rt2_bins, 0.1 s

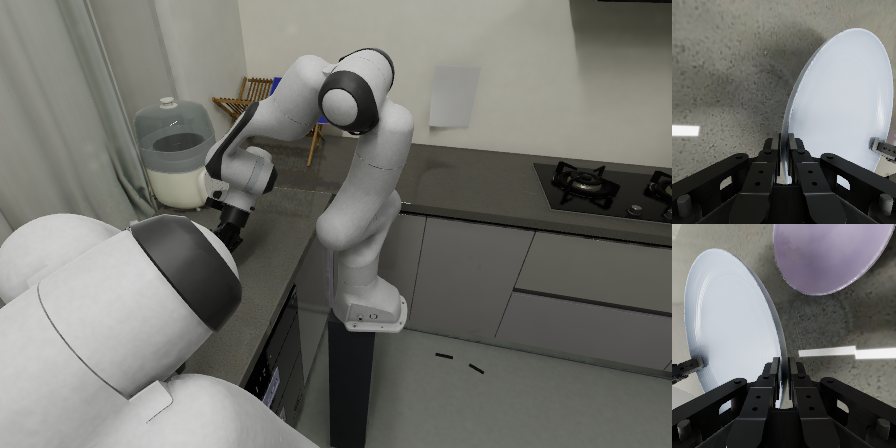R 392 -236 120, 21 66 -72, -21 -69 -69, 8. L 405 -7 126, 16 -58 -80, 16 -79 60, 6. Camera -114 472 816, 18 -79 -58, -97 -22 0

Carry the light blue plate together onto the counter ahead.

0 130 139 127 128 128 129 255 130 139 127 128 128 128 255
